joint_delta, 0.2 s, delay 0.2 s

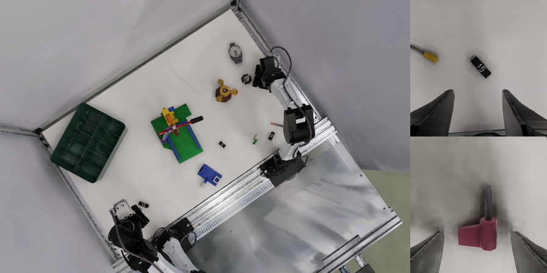R joints -21 109 67 -31 9 23, 342 -448 20, 23 -25 -94, -71 -71 2, 63. L joints 18 47 58 -63 14 18, 191 335 219, 66 -6 -75, -9 -100 0, 42. Camera 205 -15 1425, 6 -4 -100, -56 -83 0

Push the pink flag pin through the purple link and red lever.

R499499499504492492459 L500500500501500500501
